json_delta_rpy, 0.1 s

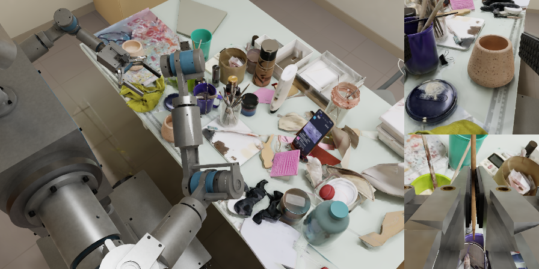R 575 184 212, 60 47 -65, 73 -65 22, 3. L 407 215 143, 31 -90 -31, -94 -33 0, 93. Camera 54 -508 1086, 33 41 -85, 78 -62 0

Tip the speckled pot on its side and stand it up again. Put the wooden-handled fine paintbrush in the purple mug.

{"right": {"position": {"x": -2.2, "y": -2.6, "z": -6.3}, "grip": 0.00}, "left": {"grip": 1.00}}
